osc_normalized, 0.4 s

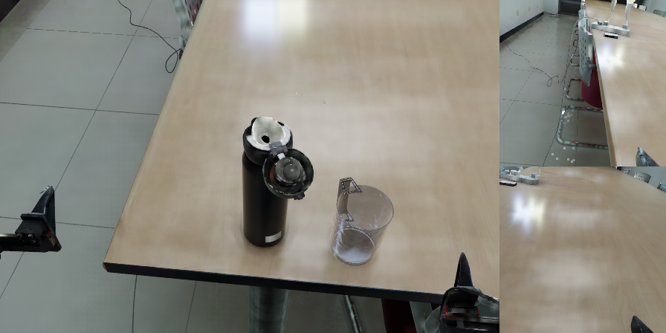R 243 -295 136, 99 3 -13, 4 -100 8, 89. L 243 307 139, 99 5 -11, 6 -99 10, 88. Camera -62 -50 599, 66 11 -75, 17 -99 0

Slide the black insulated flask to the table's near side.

[0.046, 0.066, 0.019, 0.023, 0.028, 0.081, -0.46, 0.069, -0.256, 0.094, 0.032, -0.015, -0.357, -0.98]
